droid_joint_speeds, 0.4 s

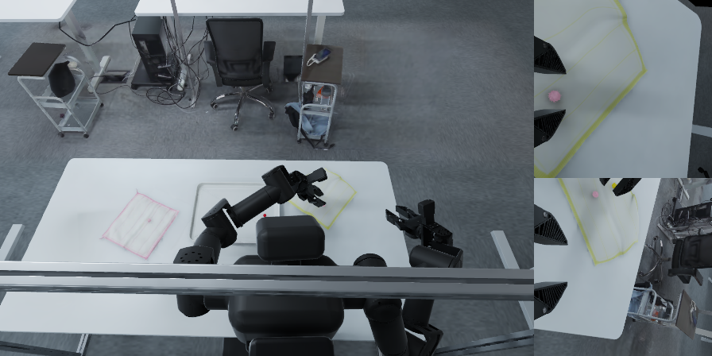R joints 21 -19 -47 -134 0 54 67, 376 -440 168, 76 32 -56, 38 -92 0, 41. L joints -52 2 -61 -76 9 53 -42, 488 -183 53, 10 -63 -77, -99 -15 0, 41. Camera -194 29 1246, 55 2 -83, 2 -100 -1

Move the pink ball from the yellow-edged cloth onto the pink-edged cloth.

[0.00, 0.00, 0.00, 0.00, 0.00, 0.00, 0.00, 0.61, -0.07, 0.01, -0.13, 0.04, 0.23, -0.04, 0.17, 0.61]
